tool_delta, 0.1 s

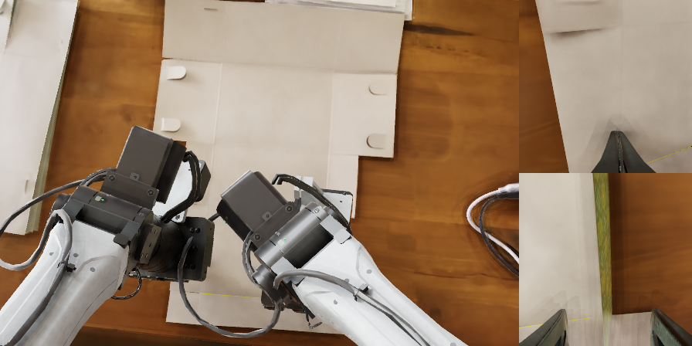R 66 923 44, 12 99 -7, 98 -13 -12, 54. L -75 935 80, 33 94 -6, 94 -34 -10, 0. Camera 951, 0 98 19, 100 0 0

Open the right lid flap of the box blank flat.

R507487497506504502501 L502503508496500501500
